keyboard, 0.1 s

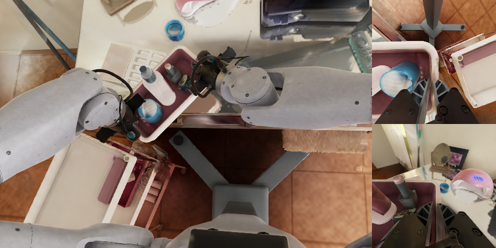R -110 721 305, -58 56 59, 71 0 70, 5. L -280 728 145, -1 100 0, -71 -1 -70, 5. Camera 877, -18 97 19, 98 18 0

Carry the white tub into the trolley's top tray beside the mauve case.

R> a14 s5 q1 x5 L> a10 s9 q1 x5
